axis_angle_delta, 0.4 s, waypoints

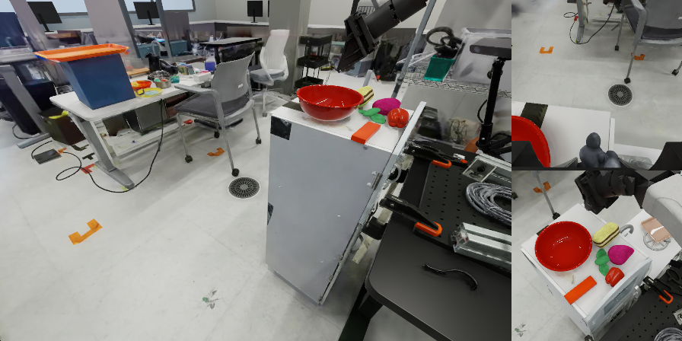R 600 -96 87, 76 13 -64, 16 -99 -1, 42. Camera 361 544 226, 52 -58 -63, -75 -67 -1

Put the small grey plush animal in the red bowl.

position: -2.4 9.3 0.5; rotation: 0.20 0.21 -0.96 26.9; gripper: 0.0
